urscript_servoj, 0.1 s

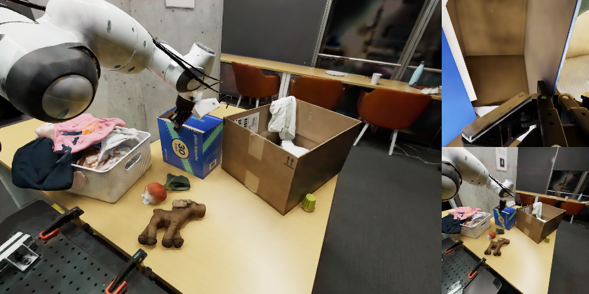R joints -7 63 21 -54 4 116 -92, 781 139 215, -1 38 -92, -100 -4 0, 5. Camera 186 -432 635, 73 44 -53, 54 -84 5
servoj([-0.1303, 1.1074, 0.3668, -0.9490, 0.0683, 2.0299, -1.6077])
rq_move(240)

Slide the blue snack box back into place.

servoj([-0.1524, 1.0766, 0.3691, -1.0019, 0.0661, 2.0300, -1.6382])
rq_move(255)
